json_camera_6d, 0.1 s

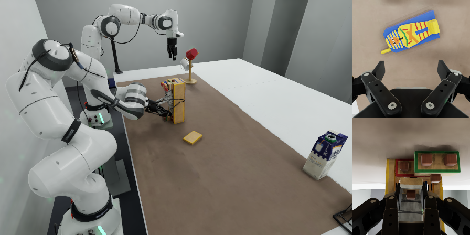R -46 -25 1155, 77 29 57, -40 -48 78, 31. L -33 -472 1531, 0 85 53, 39 49 -78, 87. Camera 647, 0 -85 -53
{"right": {"position": [-0.046, -0.025, 1.155], "rotation": [-0.500, 0.829, 0.250, -0.404, -0.478, 0.780], "gripper": 0.031}, "left": {"position": [-0.033, -0.472, 1.531], "rotation": [0.922, -0.201, 0.332, 0.388, 0.486, -0.783], "gripper": 0.087}}

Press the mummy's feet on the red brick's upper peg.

{"right": {"position": [-0.051, -0.027, 1.155], "rotation": [-0.503, 0.830, 0.243, -0.410, -0.476, 0.778], "gripper": 0.000}, "left": {"position": [-0.033, -0.472, 1.531], "rotation": [0.922, -0.200, 0.333, 0.388, 0.486, -0.783], "gripper": 0.087}}
